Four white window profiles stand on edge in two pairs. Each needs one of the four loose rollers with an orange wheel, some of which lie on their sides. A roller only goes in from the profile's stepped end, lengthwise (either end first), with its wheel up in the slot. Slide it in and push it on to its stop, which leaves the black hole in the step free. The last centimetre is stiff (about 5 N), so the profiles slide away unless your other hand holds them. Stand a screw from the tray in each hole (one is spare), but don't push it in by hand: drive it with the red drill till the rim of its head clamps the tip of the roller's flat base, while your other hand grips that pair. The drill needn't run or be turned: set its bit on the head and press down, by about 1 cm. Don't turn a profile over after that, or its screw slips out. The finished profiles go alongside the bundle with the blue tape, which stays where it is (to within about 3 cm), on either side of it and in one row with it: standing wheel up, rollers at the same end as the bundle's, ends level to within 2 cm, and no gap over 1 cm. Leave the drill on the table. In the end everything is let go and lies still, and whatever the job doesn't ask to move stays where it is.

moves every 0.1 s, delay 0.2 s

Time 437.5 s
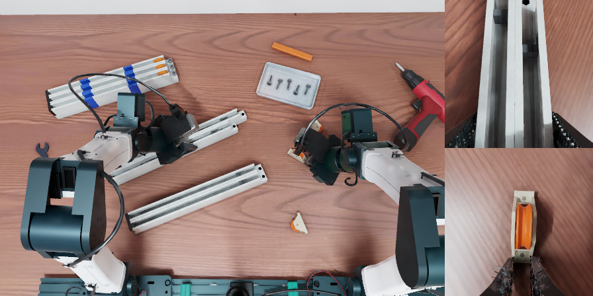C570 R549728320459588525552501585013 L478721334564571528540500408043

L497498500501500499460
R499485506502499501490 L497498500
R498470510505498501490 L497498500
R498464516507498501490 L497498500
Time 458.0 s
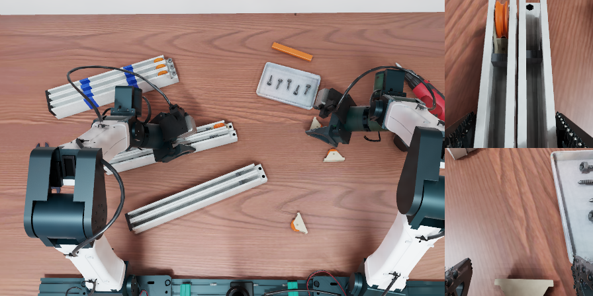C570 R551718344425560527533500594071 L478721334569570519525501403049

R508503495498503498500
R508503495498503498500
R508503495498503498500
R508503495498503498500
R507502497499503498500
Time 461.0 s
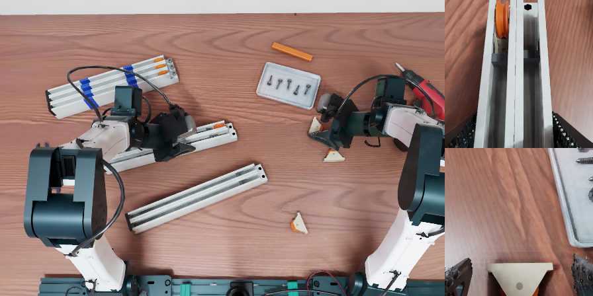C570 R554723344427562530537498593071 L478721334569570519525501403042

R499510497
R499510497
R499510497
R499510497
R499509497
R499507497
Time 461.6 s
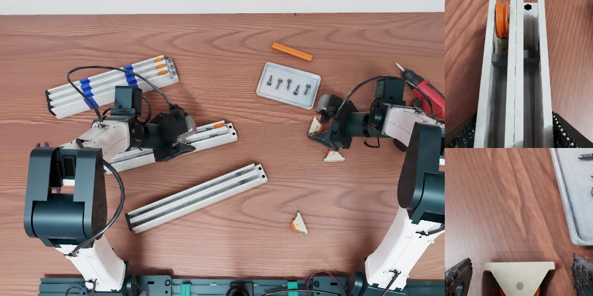C570 R554725344427562530537499593071 L478721334569570519526501403042

R499503498
R499502499
R499502499
R499502499
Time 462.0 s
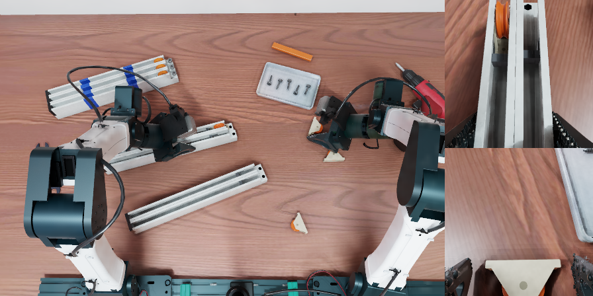C570 R554726343427562529537500593071 L478721334569570519526501403042

R499502499
R499502499
R499502499
R499502499
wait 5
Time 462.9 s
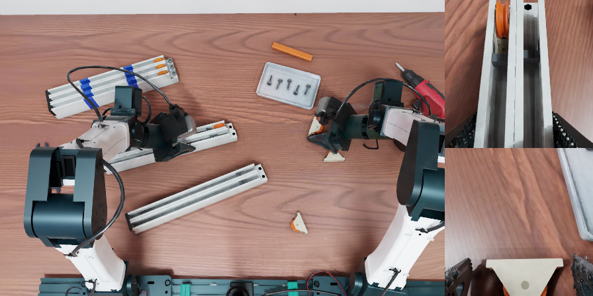C570 R554727343427562528537501593071 L478721334569570519526501403042

R500500500500500500460
R500500500500500500460
R500500500500500500460
R500500500500500500460
R500500500500500500460
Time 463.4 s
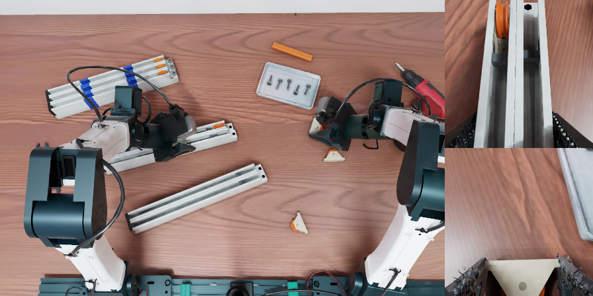C570 R554727343427562528537501593049 L478721334569570519526501403042

R500500500500500500460
R500481506504499498490
R501462511507499497490
R501460511508496489490
R502459515511492482490
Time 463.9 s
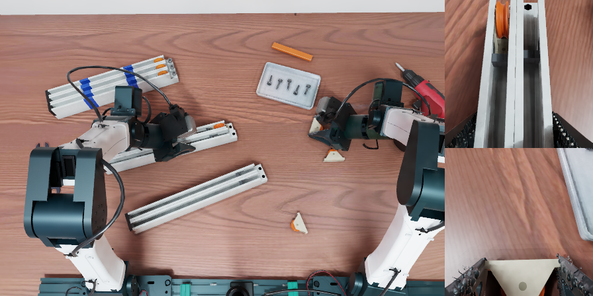C570 R554727342427562527537502593049 L478721334569570519526501403042

R500465515513489476490
R499473513513487474490
R499478510512487473490
R500479510512487472490
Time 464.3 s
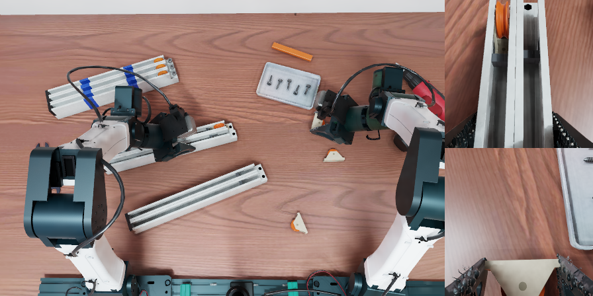C570 R554720343434572523531497595049 L478721334569570519526501403042

R500479510512487472490
R500478511512487472490
R501478511511487472490
R501479511511488472490
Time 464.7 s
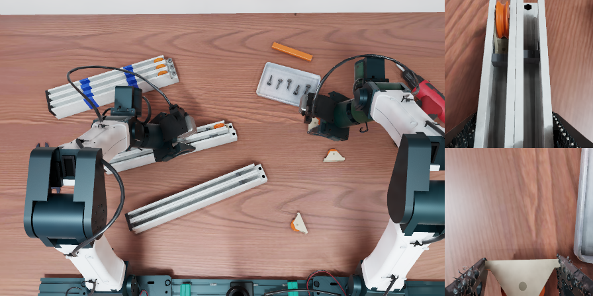C570 R552720342451585518516489598049 L478721334569570519526501403042

R501482511510487473490
R502486509509487473490
R502489509508487473490
R502493508506487472490
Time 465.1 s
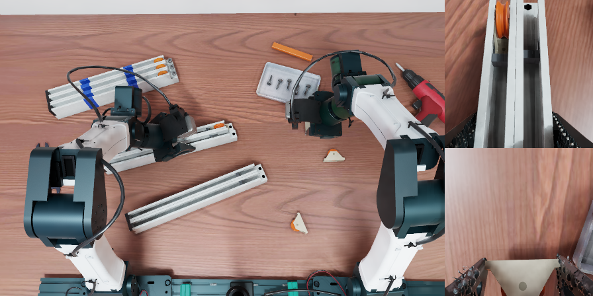C570 R550720342472595515499484599049 L478721334569570519526501403042

R502492509506487472490
R503493509506487472490
R503494508506488472490
R503493509506487472490
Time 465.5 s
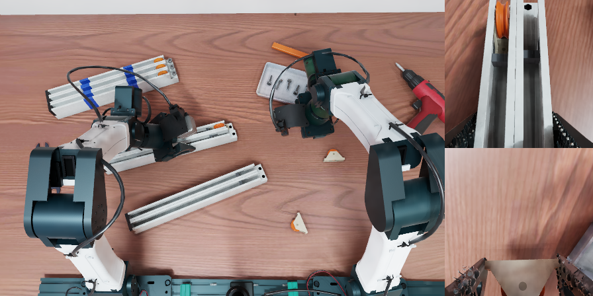C570 R549720342494599515482484597049 L478721334569570519526501403042

R502492509506487472490
R502492509506487472490
R503494507506487471490
R504497506505487471490
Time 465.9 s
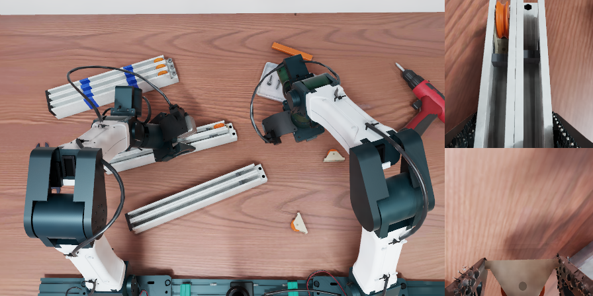C570 R547722341516597518466488593049 L478721334569570519526501403042

R506500505504489475490
R507500505503491479490
R507499505503493483490
R506499504503493486490
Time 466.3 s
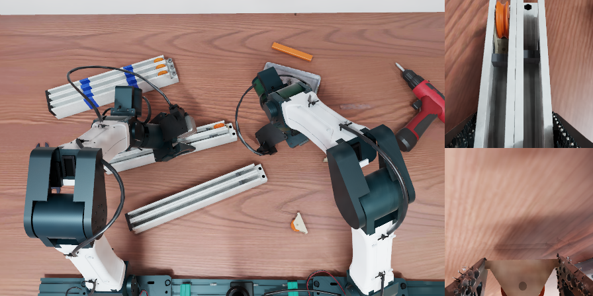C570 R547725341535591522454497589049 L478721334569570519526501403042

R504500504502495490490
R504502502501496492490
R503504502501497494490
R502504501501496495490
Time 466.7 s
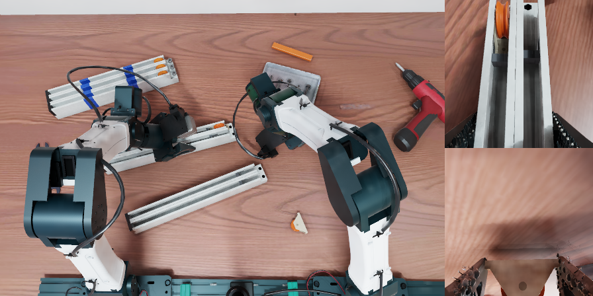C570 R548726341543587525451500587049 L478721334569570519526501403042

R501502500500496495490
R502502499499497496490
R502502499499498497490
R502502499499498497490
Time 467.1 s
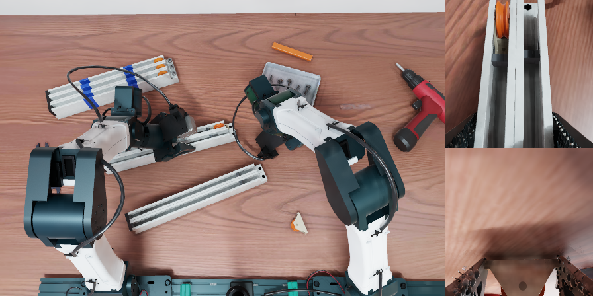C570 R548727342545586526450500586049 L478721334569570519526501403042

R502502499499498497490
R502502499499498497490
R502502499499498497490
R502501499499498497490
R501502499499498497490
R501502499
R501502499
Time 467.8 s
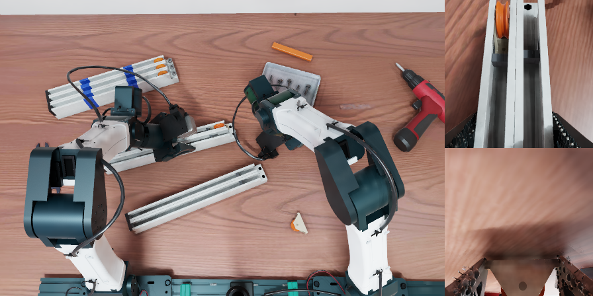C570 R548727342545585527449500586049 L478721334569570519526501403042

R501502499
R501502499
R501502499499499499518
R501502499499499500518
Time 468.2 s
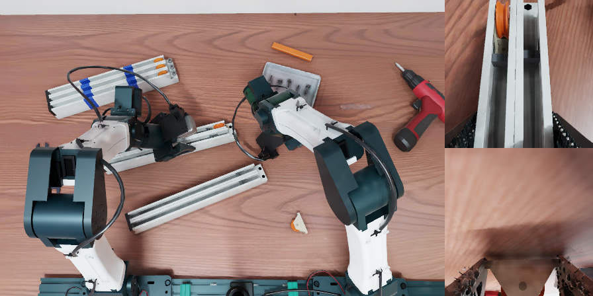C570 R548727342546584527448501586049 L478721334569570519526501403042

R501502499499500500515
R499502499
R498502498
R498502498
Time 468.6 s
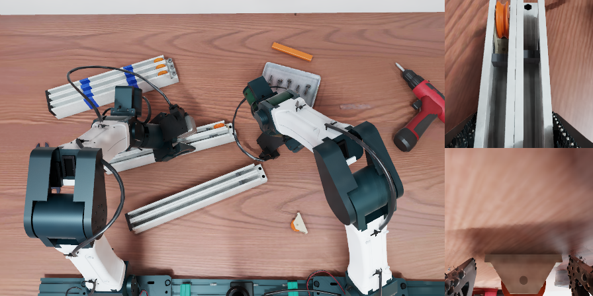C570 R549727342547584528448501585065 L478721334569570519526501403042

R496481503502500503500
R493459508505501505500
R492456509507507511500
R490454514511513517500
R489457514514518522500
R492461512513522524500
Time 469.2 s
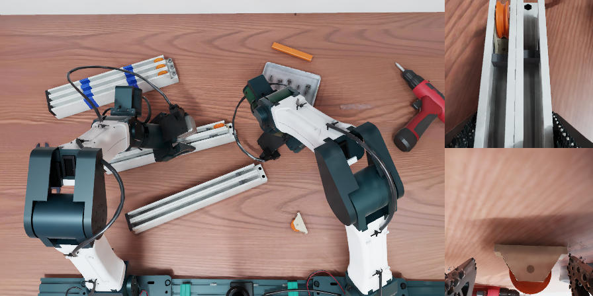C570 R548724341547585524449504586065 L478721334569570519526501403042

R495467507511524524500
R495470504510524524500
R495472503511524524469
R496473501510525524469
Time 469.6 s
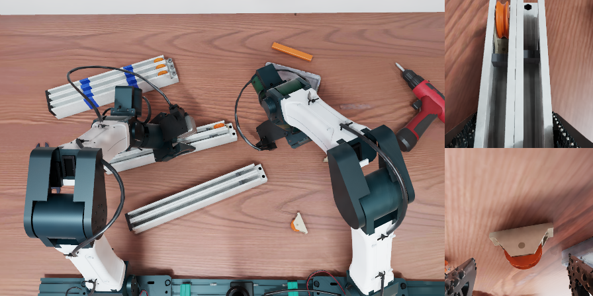C570 R548721341538590521466492594065 L478721334569570519526501403042

R497475500509522521485
R495477502508519519500
R494477504508516517500
R494476505509515516500
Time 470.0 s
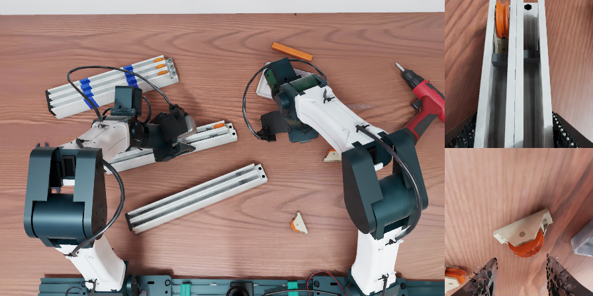C570 R549719340527594518488484598035 L478721334569570519526501403042

R496474504510518518500
R497473503510520520500
R498472502510523522500
R497472503509524523500
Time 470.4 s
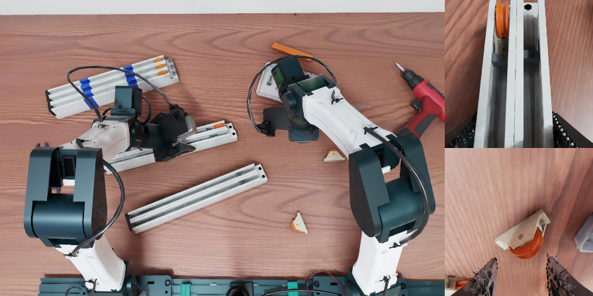C570 R548719340519596519504480598035 L478721334569570519526501403042

R497473502509524524500
R497474502509524524500
R497474500509524524500
R496474500508524524500
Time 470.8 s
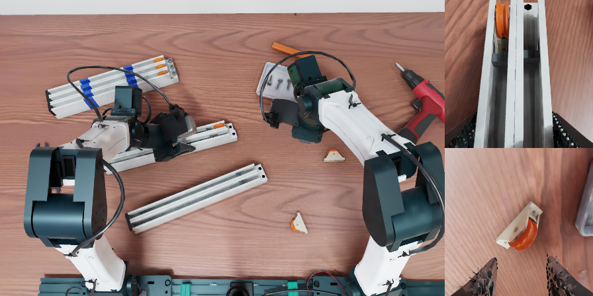C570 R549717339507597521528478593035 L478721334569570519526501403042

R497474500508524524500
R497475500508524524500
R498476500508524524500
R498476499508524524500
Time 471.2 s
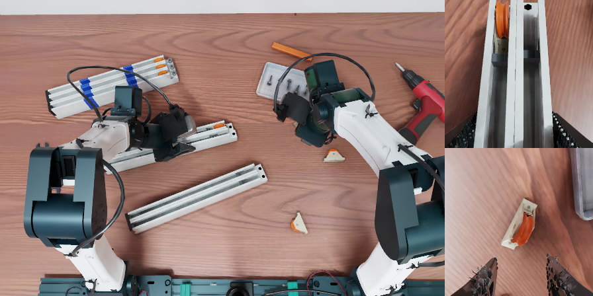C570 R550717338494596526552480583035 L478721334569570519526501403042

R498481499507523524500
R498486499505523524500
R497492499504520521500
R497493500503516517500
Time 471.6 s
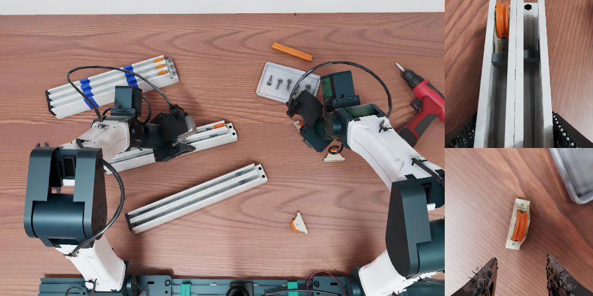C570 R551717337484593534572487568035 L478721334569570519526501403042

R496490501503512514500
R497487504504510511500
R497485505504507509500
R497486506504505507500
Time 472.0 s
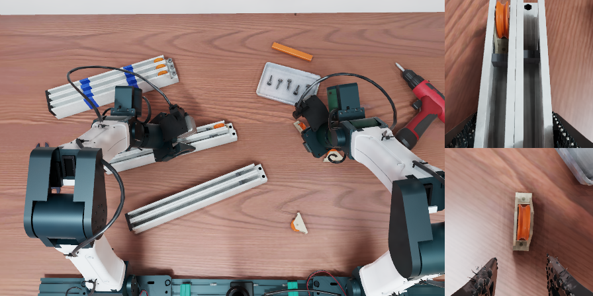C570 R551722335478591536582497557035 L478721334569570519526501403042

R497487507504504506500
R498490506504503506500
R498493505503503505500
R498493504503503505500
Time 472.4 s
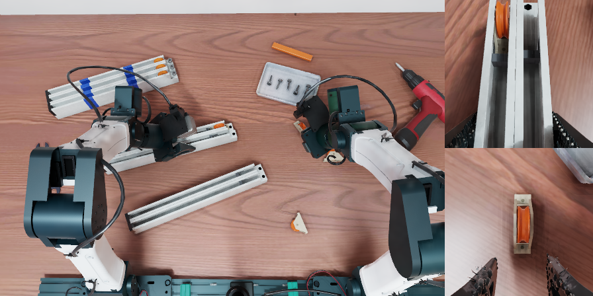C570 R551722335477590538584498554035 L478721334569570519526501403042

R498492504502503505500
R498491504502502504500
R498490504502502504500
R498489504502502504500
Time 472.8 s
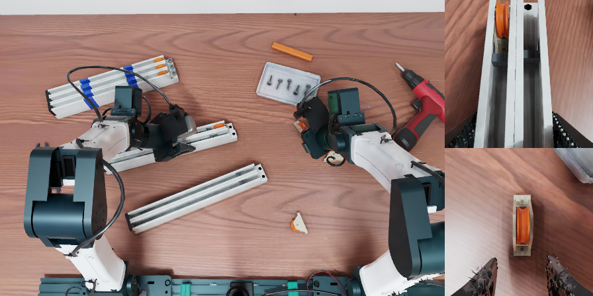C570 R551723335477589539584498554035 L478721334569570519526501403042

R498489504502502504500
R498489504502502504500
R498489504502502504500
R498489504502502504500
R499489504502502504500
R499490504503501503500
R499490504503501502500
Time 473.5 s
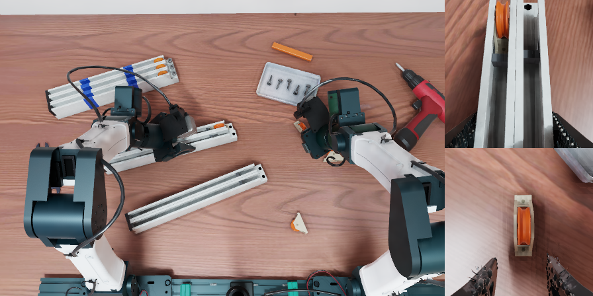C570 R550723335476589539585500553035 L478721334569570519526501403042

R499490504503500501500
R499490504503500501500
R499490504503500501500
R499490504503500501500
R499490504503500501500
R499490505503500501500
R499490505503500501500
R500491505503500501500
R500496504503501500500
R500500503503501500500
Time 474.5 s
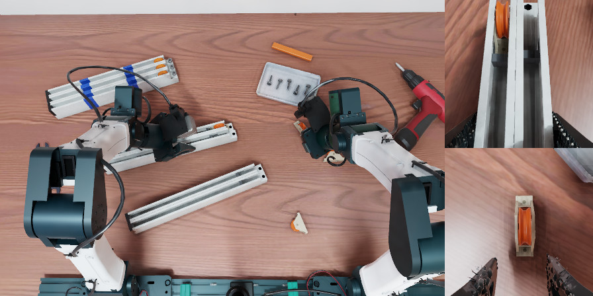C570 R550723335475589539585502552035 L478721334569570519526501403042

R499504501
R500507497
R500509498
R500510499
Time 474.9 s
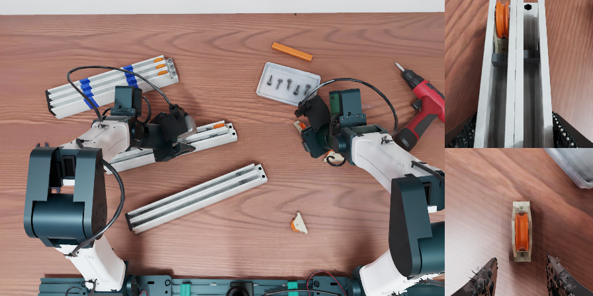C570 R550723336474587541585501552035 L478721334569570519526501403042

R500509498
R500513497
R500514497
R500513497
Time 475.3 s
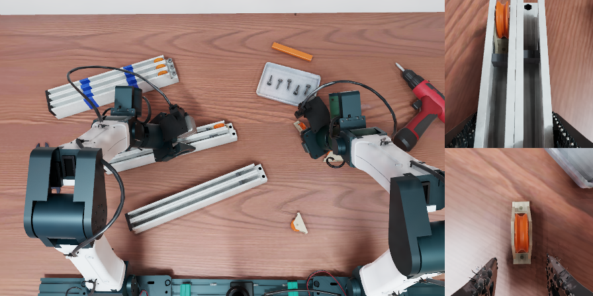C570 R550724337474587543586500552035 L478721334569570519526501403042

R500510496
R499507497
R500506498
R500506498
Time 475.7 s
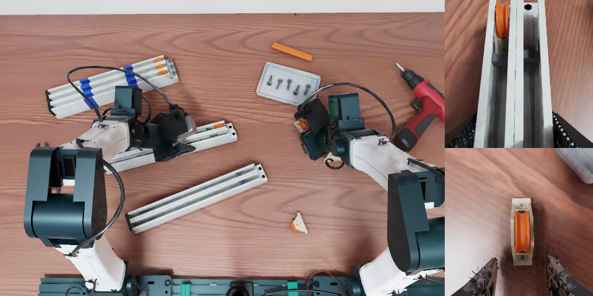C570 R550726336474587542586501552035 L478721334569570519526501403042

R499506498
R499506498
R500506498
R500506498
R499506498
R499506498
R499506498
R500506498
R500506498
R500505498
R500505498
R500505498
R500505498
R500505498
R500505498
R501504499
R501502500
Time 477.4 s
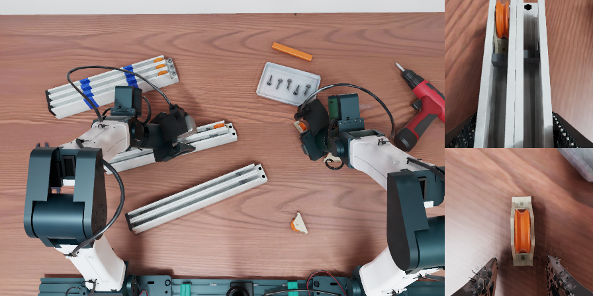C570 R550727336474587542586501552035 L478721334569570519526501403042

hold
hold
hold
R501500500500500499465
R501500500500500499465
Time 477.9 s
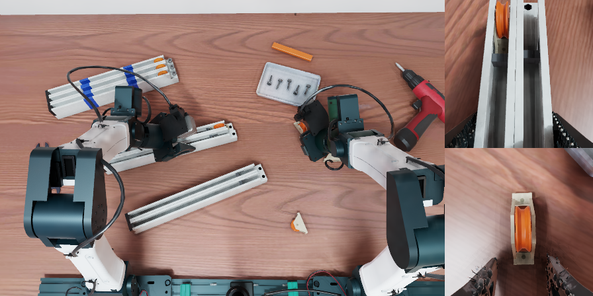C570 R550727336474587541586501551035 L478721334569570519526501403042

R500500500500500499488
R500500500500500500488
R500500500500500500488
R498480506503499501490
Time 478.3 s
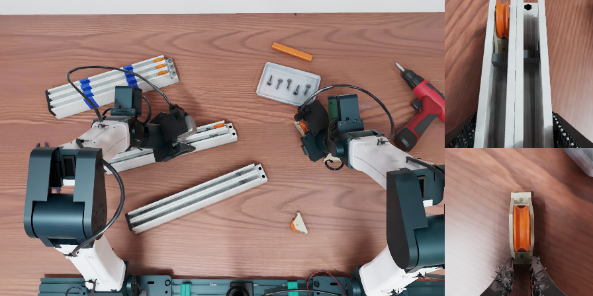C570 R551727336475588541586500551013 L478721334569570519526501403042

R497460511506498502490
R491456512506489501490
R483454516507481502490
R476463516507473502490
R473472512506470502490
R472479511505468502490
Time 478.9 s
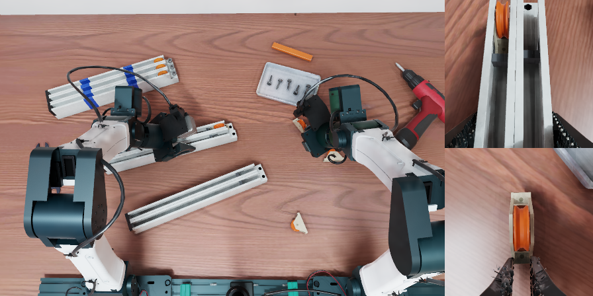C570 R549721336472589537582502558013 L478721334569570519526501403042

R471483508504467502490
R470483508506467502490
R470480509507467503490
R471481508506467503490
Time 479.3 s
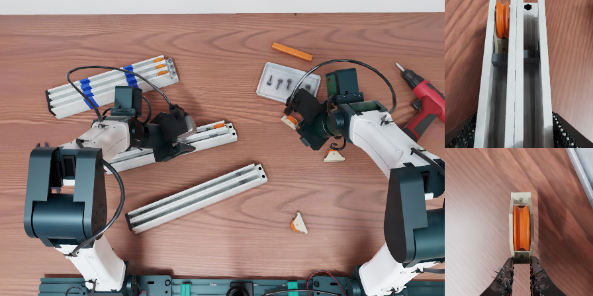C570 R543717338463589527563503577013 L478721334569570519526501403042

R471482508506467503490
R471483508507466504490
R471483508507466504490
R470484508507467504490
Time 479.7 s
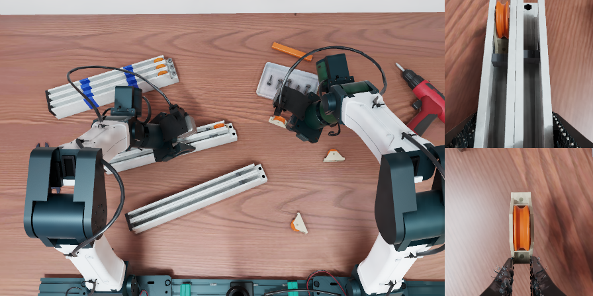C570 R537715339457589514538504592013 L478721334569570519526501403042

R469484508507467504490
R469487505506467505490
R469490504505467505490
R471495503505472505490
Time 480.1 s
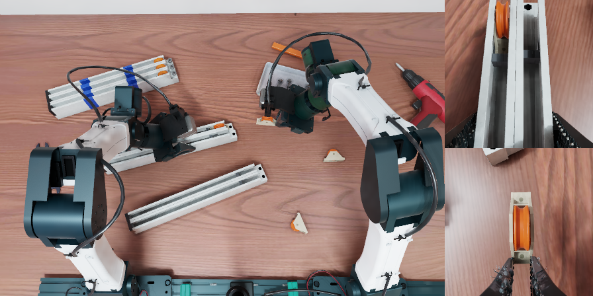C570 R530713340454589501509504600013 L478721334569570519526501403042

R474498503505478505490
R479498501504483505490
R482496502503487505490
R485495502502490505490
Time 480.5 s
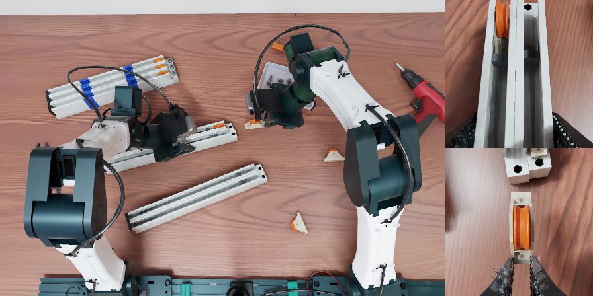C570 R523715340454588490484503599013 L478721334569570519526501403042

R487496502502493505490
R488497501502495505490
R488499500502496504490
R488501499501496504490
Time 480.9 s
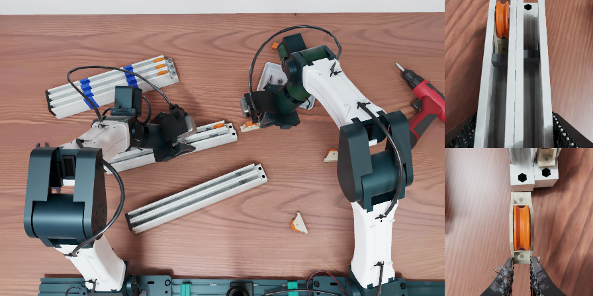C570 R521717340455588487477503597013 L478721334569570519526501403042

R490500498500497504490
R493500497499497504490
R494499497499497504490
R494499497499497504490
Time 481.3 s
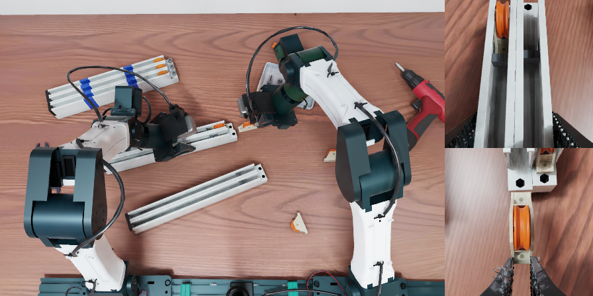C570 R520717341454588488476501597013 L478721334569570519526501403042

R494498498499497503490
R494498498500498503490
R494497498500498504490
R494496498500498504490
R494496497499498503490
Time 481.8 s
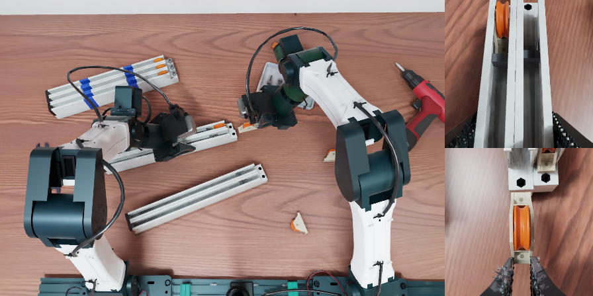C570 R520718341454588487476501597013 L478721334569570519526501403042

R494496497499498503490
R494496497500498503490
R494496497500498503490
R494496497499498503490
R494497497499498503490
R494496497500498503490
R494496497500498503490
R494496497499498503490
R494496497499498503490
R494496497500498503490
R491498497499498504490
R488500496498498504490
R485501495498498504490
R482501495498498504490
R485501496498498504490
